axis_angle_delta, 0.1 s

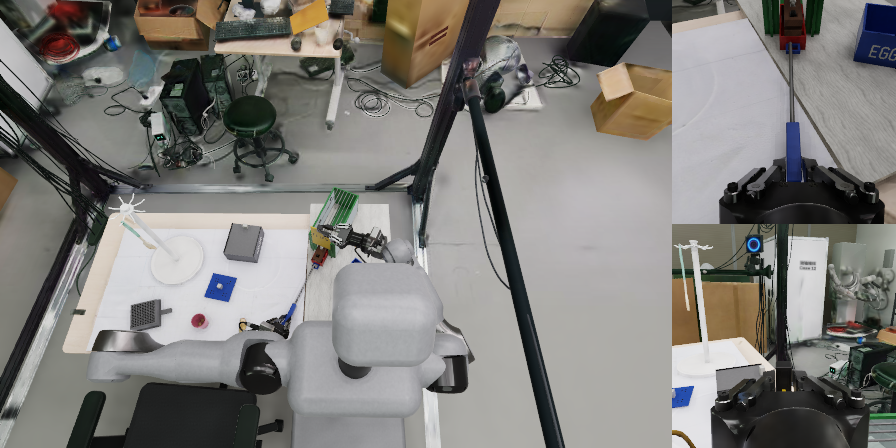R 479 108 227, 39 90 -17, 92 -40 0, 17. L 216 224 25, 63 -27 -73, -39 -92 0, 16. Camera -105 30 1365, 47 1 -88, 1 -100 -1

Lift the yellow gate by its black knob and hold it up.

right position: 0.0 0.0 0.0; gripper: 0.5
left position: -2.5 1.0 -0.3; rotation: 0.64 0.76 -0.10 0.6; gripper: 0.0
